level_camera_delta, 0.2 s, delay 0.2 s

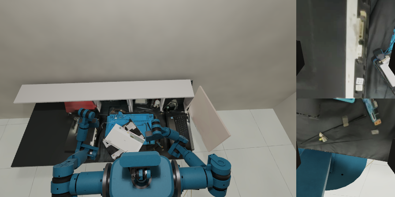R 59 1229 394, 1 100 -9, 97 1 23, 71. L -467 1285 518, -2 100 -2, 100 2 4, 72. Camera 1400, 1 84 54, 100 -1 0

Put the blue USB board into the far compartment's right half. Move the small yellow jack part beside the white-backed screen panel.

R515526502491565503501 L587510498508537496500
